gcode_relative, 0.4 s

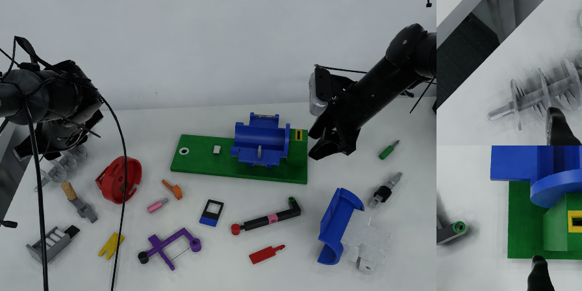R 451 -133 67, 7 50 -86, 99 -16 -1, 45. L 435 329 97, 37 50 -78, 71 -70 -12, 22. Camera -12 20 547, 69 4 -72, 0 -100 -5

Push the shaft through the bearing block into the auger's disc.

T1 G91 G1 X0.0 Y0.0 Z0.0 A0.0 B0.0 C0.0 S45.2
T2 G91 G1 X14.0 Y-7.1 Z-5.2 A-0.9 B-1.7 C3.7 S21.1
